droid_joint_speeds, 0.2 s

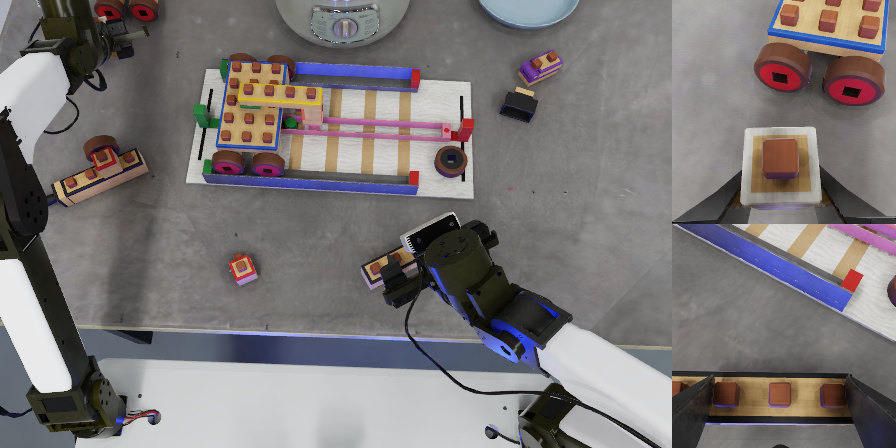R joints 42 60 28 -15 11 11, 236 -128 77, 60 33 -73, 49 -87 1, 77. L joints 6 128 97 -12 -7 -7, 594 388 61, 68 19 -70, 28 -96 1, 31. Camera -2 -28 795, 35 2 -94, 3 -100 -1

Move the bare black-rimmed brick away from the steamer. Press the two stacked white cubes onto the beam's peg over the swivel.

[0.07, -0.01, -0.12, 0.11, 0.04, 0.05, 0.59, 0.00, 0.00, 0.00, 0.00, 0.00, 0.00, 1.00]
